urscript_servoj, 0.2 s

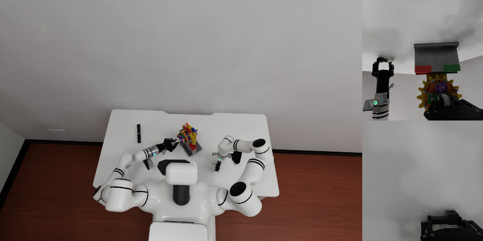R joints 58 82 10 75 87 -48 -20, 290 -218 20, -5 1 -100, -95 32 5, 53. L joints -6 -102 -65 -78 -117 37 96, 385 52 169, 53 -78 -33, 83 56 0, 18. Camera -157 -18 1373, 50 3 -87, 4 -100 -2
servoj([1.0157, 1.4335, 0.1763, 1.3006, 1.5118, -0.8439, -0.3518]) # right
rq_move(38) # right
servoj([-0.0983, -1.7804, -1.1429, -1.3659, -2.0364, 0.6463, 1.6731]) # left
rq_move(181) # left

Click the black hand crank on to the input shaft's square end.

servoj([1.0419, 1.3765, 0.1908, 1.3719, 1.5257, -0.8723, -0.3265]) # right
rq_move(206) # right
rq_move(255) # left
